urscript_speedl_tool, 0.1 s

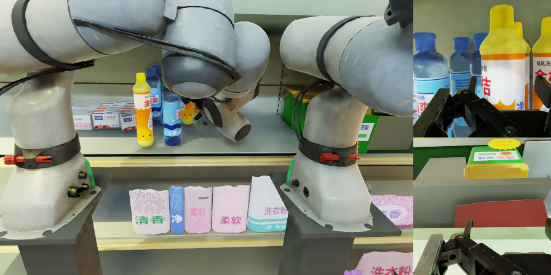R 482 -42 699, -1 86 50, -100 1 -4, 88. L -66 220 1036, -54 -23 81, 83 2 56, 74. Camera 369, 1 38 92, 100 -2 0

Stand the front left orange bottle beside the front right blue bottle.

speedl(in_tool([0.000, 0.000, 0.000, 0.00, 0.00, 0.00]), a=5) # right
rq_move(0) # right
speedl(in_tool([0.000, 0.000, 0.000, -0.02, 0.00, -0.01]), a=5) # left
rq_move(40) # left
